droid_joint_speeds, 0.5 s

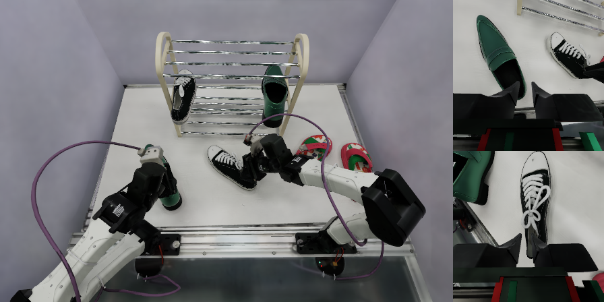R joints 40 84 43 -4 -19 12, 234 -26 78, 30 68 -67, 65 -66 -38, 24. L joints -33 31 34 -46 -20 -32, 184 234 142, 76 -10 -64, 4 -98 20, 28. Camera -115 41 855, 50 0 -86, -1 -100 0

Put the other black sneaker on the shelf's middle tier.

[0.01, -0.01, -0.01, 0.01, 0.02, 0.02, 1.00, 0.00, 0.00, 0.00, 0.00, 0.00, 0.00, 0.68]
